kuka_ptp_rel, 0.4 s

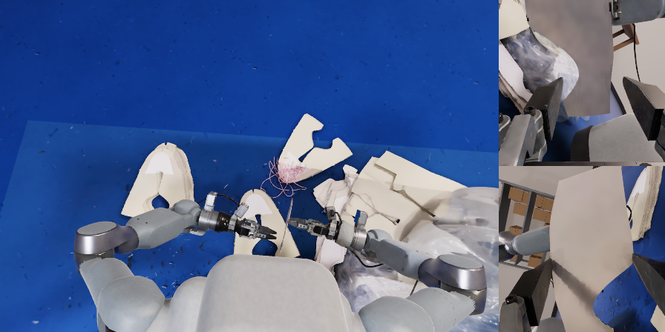R joints -32 42 -67 62 105 -1 -73, 309 -98 223, 18 98 0, 34 -6 -94, 72. L joints 34 -54 56 -62 -81 8 67, 260 -47 218, -17 -99 -2, -45 5 89, 52. Camera 61 27 1447, 33 2 -94, 7 -100 1

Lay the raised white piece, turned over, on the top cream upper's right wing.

R: GRIP(68.1)
L: PTP_REL {A1 0.46, A2 -0.81, A3 -0.07, A4 -0.78, A5 -0.43, A6 0.20, A7 -1.84}
L: GRIP(43.8)
